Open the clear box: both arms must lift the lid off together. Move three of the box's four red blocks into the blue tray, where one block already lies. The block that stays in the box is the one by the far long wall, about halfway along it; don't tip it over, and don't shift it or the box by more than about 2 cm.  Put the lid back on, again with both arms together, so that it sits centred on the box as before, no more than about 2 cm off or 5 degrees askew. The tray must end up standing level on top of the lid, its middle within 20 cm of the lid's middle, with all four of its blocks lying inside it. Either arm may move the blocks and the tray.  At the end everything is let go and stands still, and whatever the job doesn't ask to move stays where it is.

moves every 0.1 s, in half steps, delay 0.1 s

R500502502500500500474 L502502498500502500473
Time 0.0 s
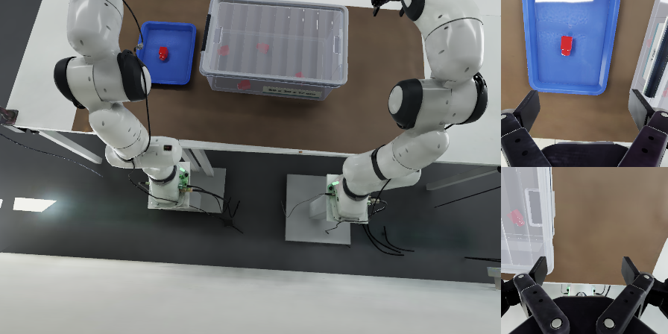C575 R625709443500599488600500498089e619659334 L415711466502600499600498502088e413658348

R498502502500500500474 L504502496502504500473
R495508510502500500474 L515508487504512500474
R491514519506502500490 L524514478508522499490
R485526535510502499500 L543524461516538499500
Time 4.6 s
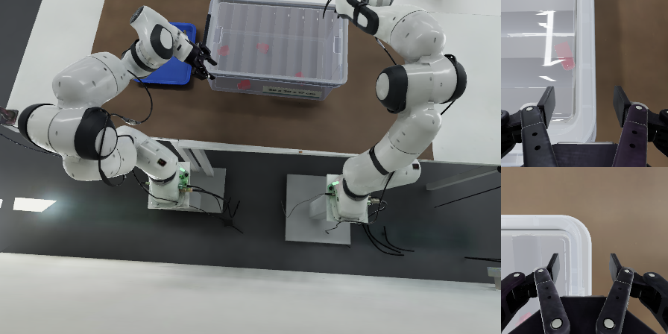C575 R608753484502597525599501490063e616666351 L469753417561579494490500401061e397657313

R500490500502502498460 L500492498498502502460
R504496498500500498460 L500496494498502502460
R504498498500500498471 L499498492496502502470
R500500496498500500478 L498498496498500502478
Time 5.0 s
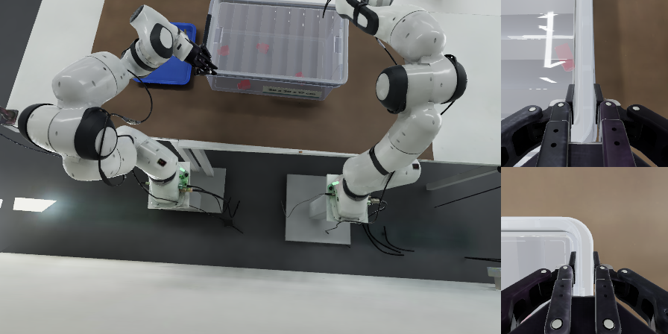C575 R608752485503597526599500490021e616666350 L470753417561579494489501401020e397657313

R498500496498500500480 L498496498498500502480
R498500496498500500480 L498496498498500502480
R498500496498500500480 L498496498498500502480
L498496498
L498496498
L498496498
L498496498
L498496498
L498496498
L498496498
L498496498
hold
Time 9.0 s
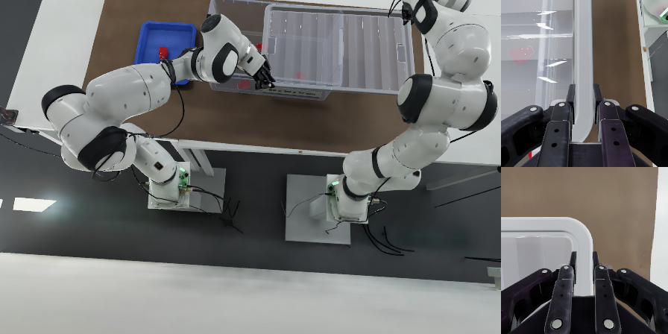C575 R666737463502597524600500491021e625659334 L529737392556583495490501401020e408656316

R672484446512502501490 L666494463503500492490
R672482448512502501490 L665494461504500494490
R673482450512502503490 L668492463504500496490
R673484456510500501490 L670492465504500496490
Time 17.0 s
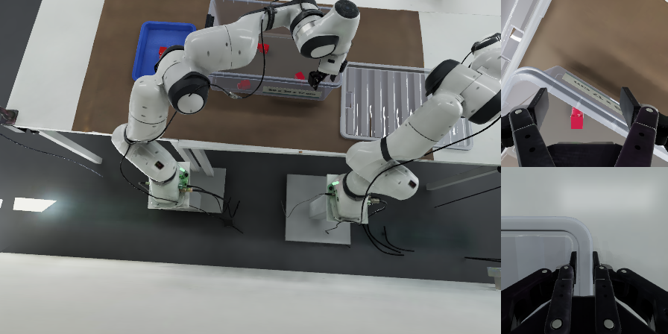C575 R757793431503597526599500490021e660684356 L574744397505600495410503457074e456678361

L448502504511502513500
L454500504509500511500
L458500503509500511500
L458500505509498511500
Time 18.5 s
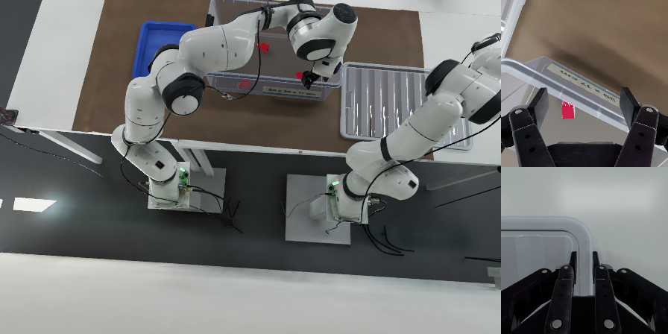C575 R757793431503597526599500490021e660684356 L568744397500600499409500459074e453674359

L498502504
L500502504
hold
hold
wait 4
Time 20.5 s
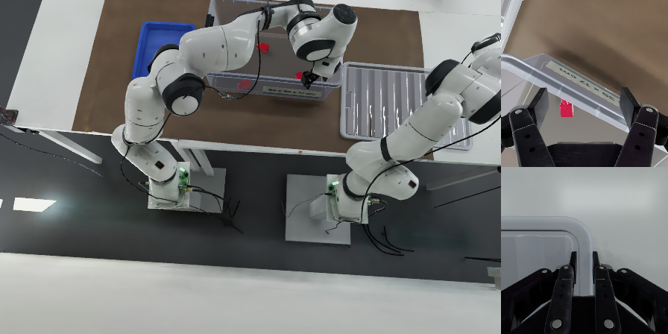C575 R757793431503597526599500490021e660684356 L567744398500600500410500457074e453674359

L496488548
L495486565
L493492585
L494502599494506500500
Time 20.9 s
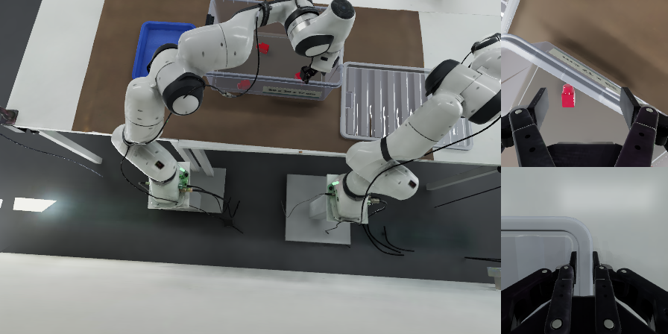C575 R757793431503597526599500490021e660684356 L566742404500600503411501455074e453675360

L496524601492506501500
L502546598490506501500
L505574586490506501500
L508592576490506501500
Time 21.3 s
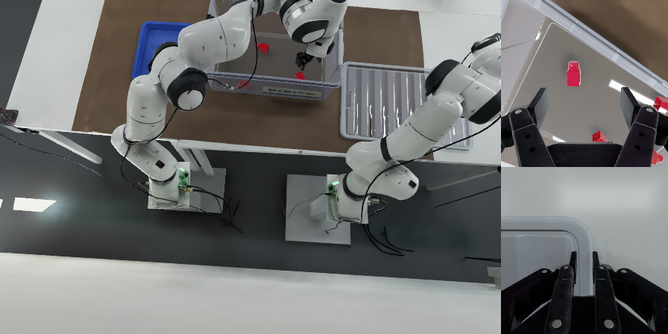C575 R757793431503597526599500490021e660684356 L562745421499600504411501455074e454679365

L511610563492506499500
L514618555492506499500
L514622547494506498500
L509624541494506498500
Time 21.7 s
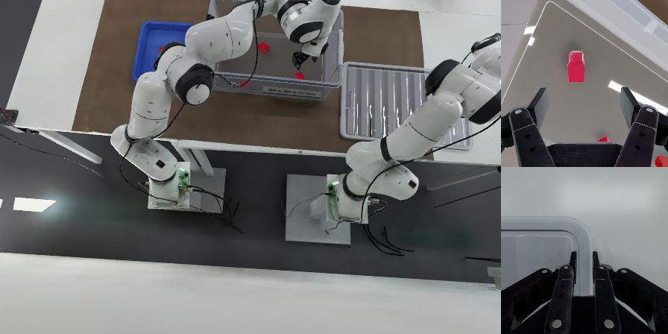C575 R757793431503597526599500490021e660684356 L562761429498600502411500455074e457685370

L509620533494506496500
L506614528494506496500
L504602522494506496500
L505590516496506498500
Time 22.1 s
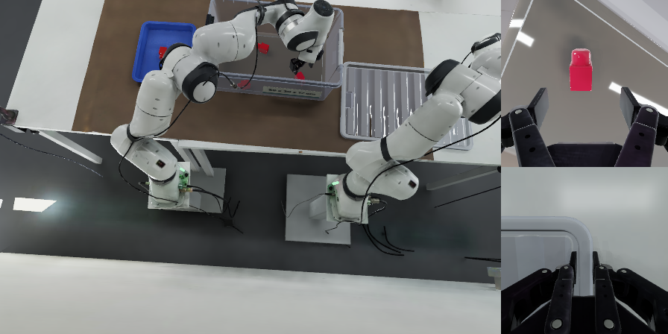C575 R757793431503597526599500490021e660684356 L562776433499600502411500455074e458690374

L505576510496506498500
L506566506496504498500
L506554504496504498500
L506546504
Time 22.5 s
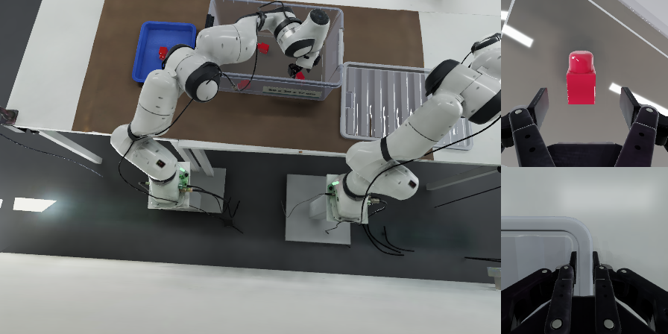C575 R757793431503597526599500490021e660684356 L562786434499600501410499456074e459693376

L506540506
L506536506
L508534503
L508532503
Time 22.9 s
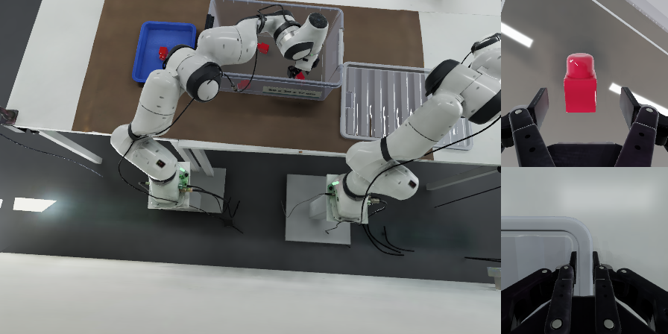C575 R757793431503597526599500490021e660684356 L562790434499600501410499456074e460694377

L508530503
L508528503
L508524503
L508522503
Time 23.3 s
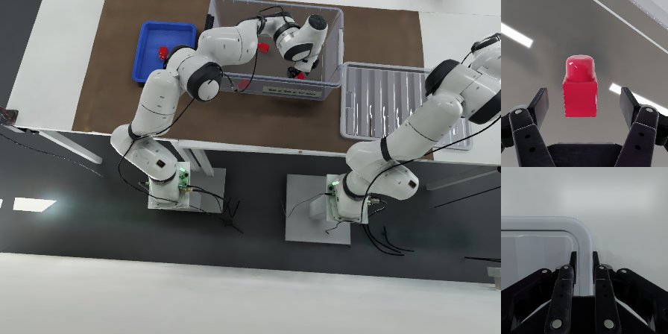C575 R757793431503597526599500490021e660684356 L562791434499600501410499457074e460695377

L508520503496502498460
L508520503496502498460
L508518503496502498460
L508514505498502498460
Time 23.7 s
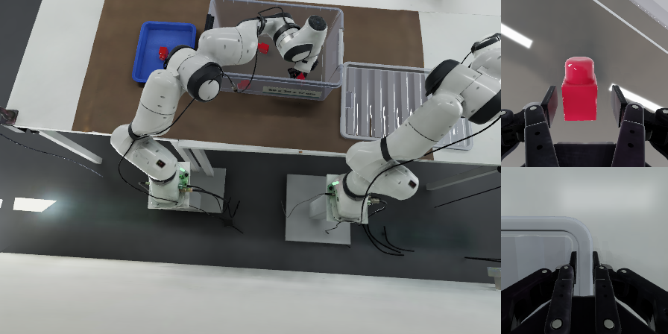C575 R757793431503597526599500490021e660684356 L562792434498600501410499457042e460695377

L508510505498502498460
L508510505498502498467
L508510505498502498468
L508510505498502498468
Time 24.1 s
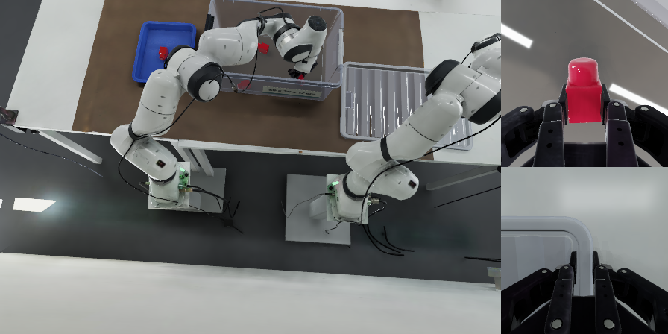C575 R757793431503597526599500490021e660684356 L562792434499600501410499457032e460695377

L508510505498502498468
L508510505
L506510506
L508508505
L506508504
L506508504
L506508504
L506508504
L506508504
L506508504
L506508504
L506508504
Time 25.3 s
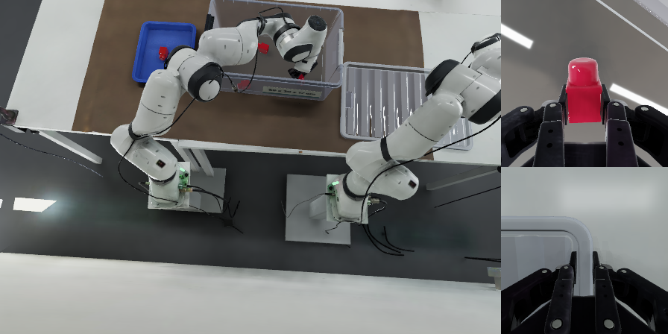C575 R757793431503597526599500490021e660684356 L562792434499600501410499457032e460695378

L504508502
L504508502
L504504502
L504500502
L504482502
L502462500
L490432499
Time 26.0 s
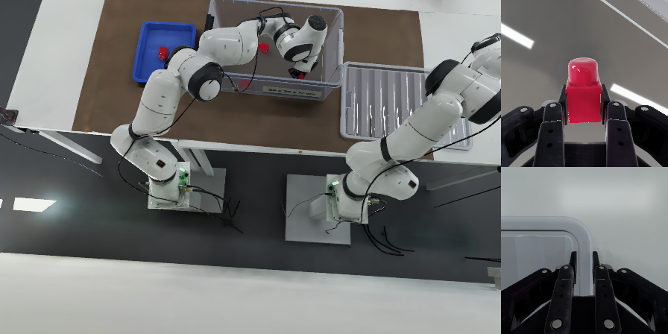C575 R757793431503597526599500490021e660684356 L563792435500600501410500457032e460695378

L474408498
L440384497496498502490
L411368493496496502490
L375368488494494504490
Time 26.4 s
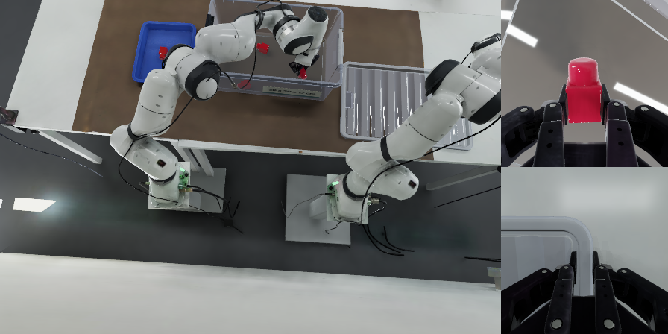C575 R757793431503597526599500490021e660684356 L561780439502600502410503456032e456691377

L344378478494492504490
L317394474494490506490
L301408469494490506490
L293416466496488506490
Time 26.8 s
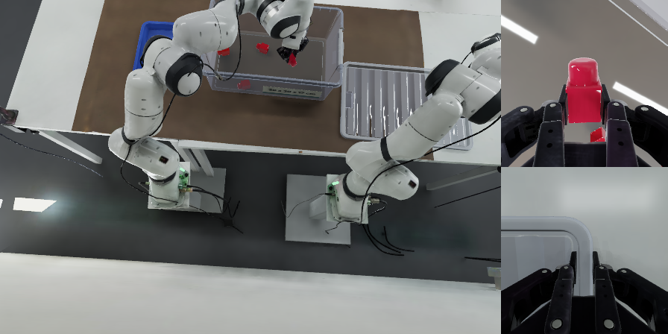C575 R757793431503597526599500490021e660684356 L545765442502600501412503453032e445679373

L293422466496488506490
L295424466498488504490
L299424466498488504490
L301426465500486504490
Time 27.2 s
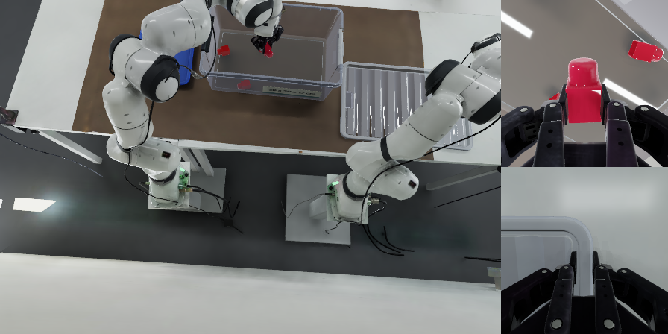C575 R757793431503597526599500490021e660684356 L515751444501600500414501449032e431665358

L303426465498486504490
L303430465498486502490
L307434463498486500490
L309446463496486500490
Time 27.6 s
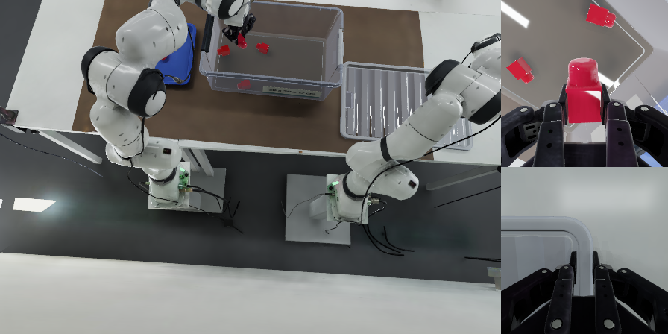C575 R757793431503597526599500490021e660684356 L490742446500600501417500444032e424658345

L311456463496486498490
L316476462496486498490
L322494462496486496490
L332522461496488496490
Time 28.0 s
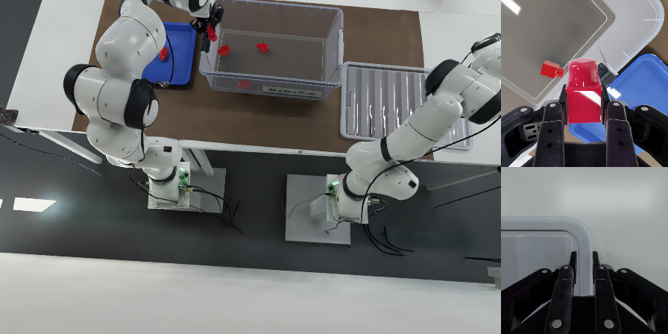C575 R757793431503597526599500490021e660684356 L461736448498600502421499439032e420656334

L342542460496488494490
L357570465498488494490
L365588468500488494490
L375608470500490494490
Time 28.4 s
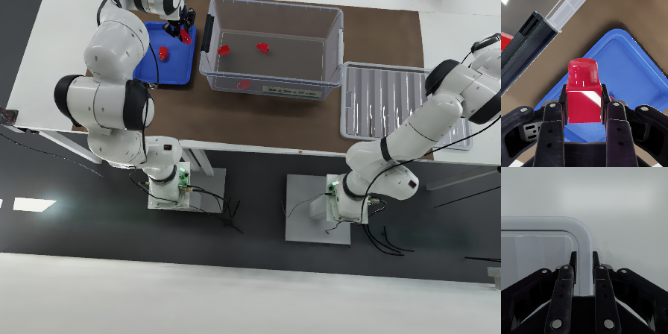C575 R757793431503597526599500490021e660684356 L436743448497600499424498435032e417655331

L379620471502490494490
L390626475502490496490
L396632480500492496490
L414630483498492498490
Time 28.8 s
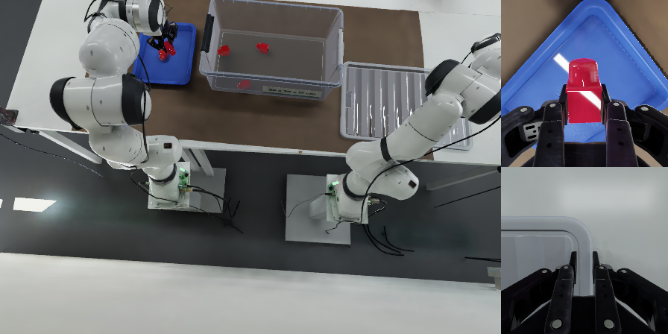C575 R757793431503597526599500490021e660684356 L415763447499600501427500431032e415655334

L427628488498494498490
L449616488
L465604489
L479584488
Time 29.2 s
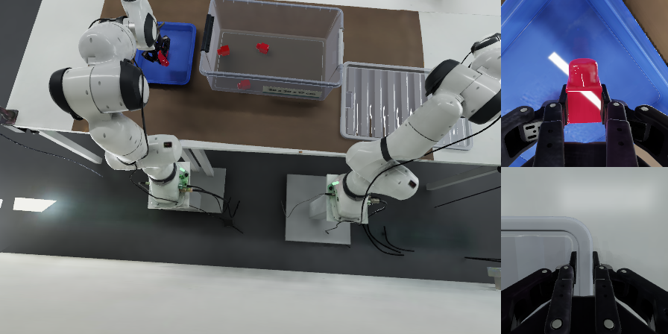C575 R757793431503597526599500490021e660684356 L405781447499600500429500430032e412657342

L489568487
L493548485
L493534485
L493520485
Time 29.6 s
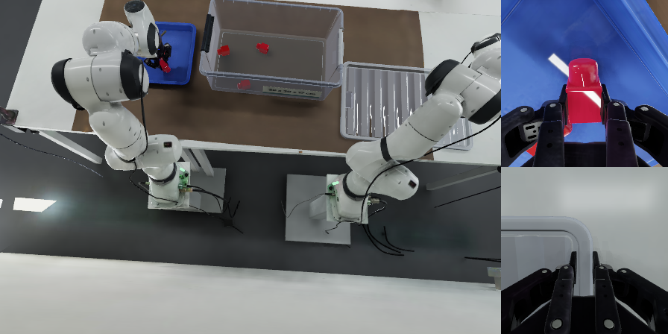C575 R757793431503597526599500490021e660684356 L405790447500600500428500430032e411658348

L493514485
L493508485
L493506483
L493504483
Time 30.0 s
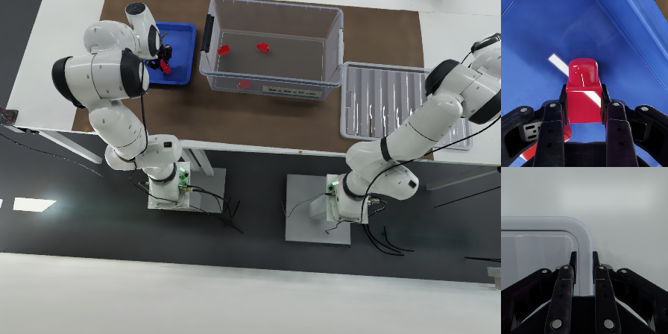C575 R757793431503597526599500490021e660684356 L405792447500600500428500430032e411658350

L493504483
L493504483
L493504485
L493502485
L495500486
L495500486
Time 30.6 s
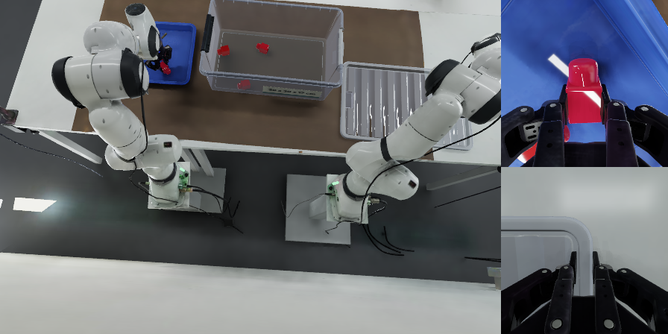C575 R757793431503597526599500490021e660684356 L405792447500600500429500430032e411658350

L495500486
L495500486
L495500486500498500520
L495500486500498500520
L495500486500498500520
L495498488500498500515
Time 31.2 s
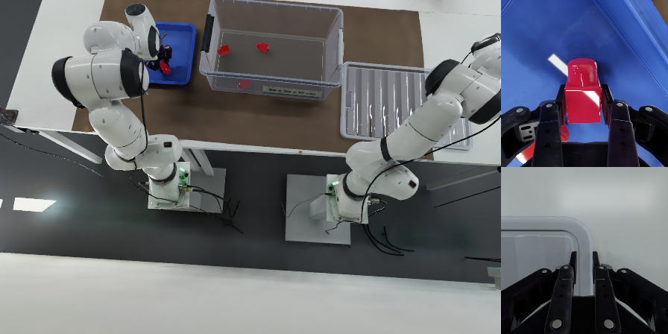C575 R757793431503597526599500490021e660684356 L404793446500600500429499430050e411658350

L497492492
L500486496
L502466498
L504448498
L512416497
